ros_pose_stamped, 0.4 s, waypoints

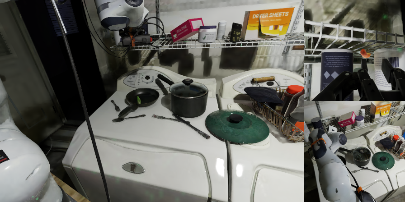R 726 177 348, 66 57 -49, -65 76 1, 27. Camera -17 -374 460, 74 45 -50, 48 -87 -6
pose: {position: {x: 0.7263, y: 0.1769, z: 0.3484}, orientation: {x: -0.298, y: 0.810, z: 0.181, w: 0.471}}
gripper: {position: 0.0267}

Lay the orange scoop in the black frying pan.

pose: {position: {x: 0.8021, y: 0.2339, z: 0.3187}, orientation: {x: -0.294, y: 0.795, z: 0.184, w: 0.498}}
gripper: {position: 0.0260}
